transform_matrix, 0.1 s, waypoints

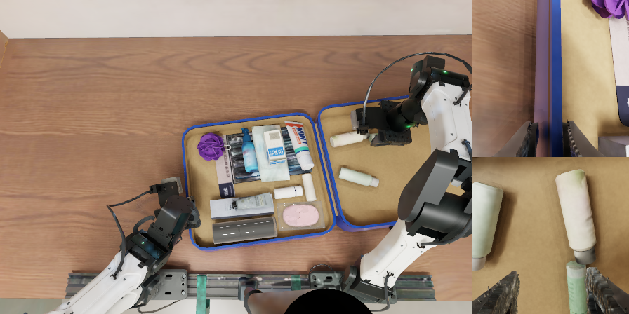R 365 -319 122, 2 20 -98, 100 -1 2, 44. L 206 160 44, 64 -16 -75, 13 -94 31, 15. Camera 18 16 914, 34 2 -94, 1 -100 -2
right matrix: 0.001 1.000 0.023 0.365 0.979 -0.005 0.204 -0.319 0.204 0.022 -0.979 0.122; gripper: 0.044
left matrix: 0.757 0.131 0.640 0.206 0.295 -0.943 -0.156 0.160 0.583 0.307 -0.752 0.044; gripper: 0.015

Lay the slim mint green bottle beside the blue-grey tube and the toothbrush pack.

right matrix: -0.062 0.998 -0.004 0.386 0.978 0.061 0.199 -0.358 0.198 0.009 -0.980 0.117
left matrix: 0.755 0.139 0.641 0.205 0.306 -0.939 -0.157 0.160 0.580 0.314 -0.751 0.043; gripper: 0.008
